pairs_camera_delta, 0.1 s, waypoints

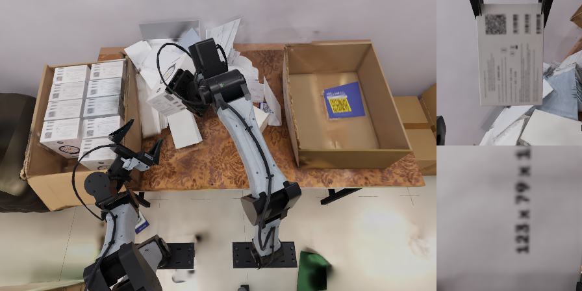R -112 -136 657, -63 -5 78, 65 52 56, 73. L -209 -36 676, 49 -84 21, 65 52 55, 98. Camera 881, -1 -41 -91

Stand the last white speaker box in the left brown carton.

R: position x=+0 y=-1 z=+0 rotation rx=-0.1 ry=-0.2 rz=-0.1 grip=-40 | L: position x=+20 y=-41 z=+7 rotation rx=+0.6 ry=+0.0 rz=-0.2 grip=+1
